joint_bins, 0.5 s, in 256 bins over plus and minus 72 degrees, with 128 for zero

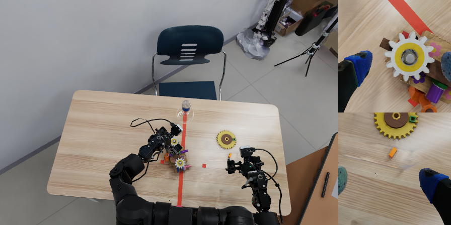R joints -13 44 3 101 42 8 -45, 302 -251 149, 62 15 -77, 24 -97 0, 77. L joints -44 -22 62 62 -46 -11 44, 380 52 90, 36 -36 -86, -70 -71 0, 75. Camera -28 50 1249, 44 3 -90, 9 -100 1

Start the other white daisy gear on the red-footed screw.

128 128 128 128 128 128 128 208 137 133 122 139 129 170 134 204
